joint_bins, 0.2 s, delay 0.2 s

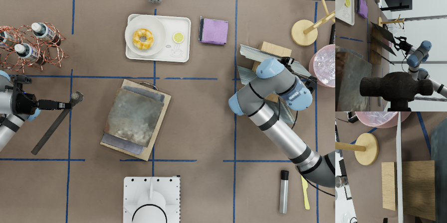R joints 58 -59 91 -258 264 -24, 618 -531 194, 53 -14 -84, -80 25 -55, 42. L joints -57 -110 -77 -227 -134 -130, 441 288 335, -5 -98 -17, -3 -17 98, 22. Camera 379 -41 1300, 4 -3 -100, 0 -100 2

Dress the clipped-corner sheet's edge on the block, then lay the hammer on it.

115 115 157 112 137 137 122 128 128 128 128 128 128 0
